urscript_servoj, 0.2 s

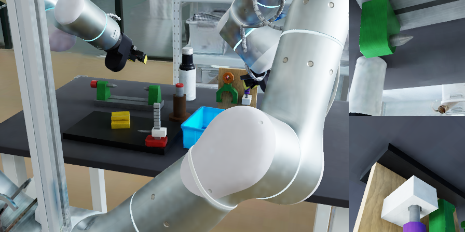R joints 41 -46 -38 103 33 80 115, 757 -250 121, 56 46 -69, -64 77 0, 16. L joints -25 -50 30 84 78 85 125, 744 125 184, 79 -21 -58, 26 97 0, 41. Camera -563 -394 560, 88 27 -39, 29 -96 -1
servoj([0.7146, -0.7969, -0.6643, 1.7910, 0.5816, 1.3946, 2.0147]) # right
rq_move(207) # right
servoj([-0.4281, -0.8780, 0.5237, 1.4615, 1.3688, 1.4915, 2.1740]) # left
rq_move(131) # left

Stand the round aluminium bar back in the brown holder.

servoj([0.6878, -0.8081, -0.6445, 1.7834, 0.5907, 1.4030, 2.0008]) # right
rq_move(255) # right
rq_move(128) # left
